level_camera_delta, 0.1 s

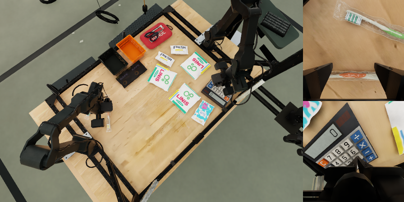R 398 850 325, 1 100 1, -21 0 98, 0. L -281 862 156, 0 100 0, -11 0 99, 77. Camera 888, 0 97 25, 100 0 0

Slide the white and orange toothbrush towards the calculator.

R500500501501500500500 L513510501500501500501
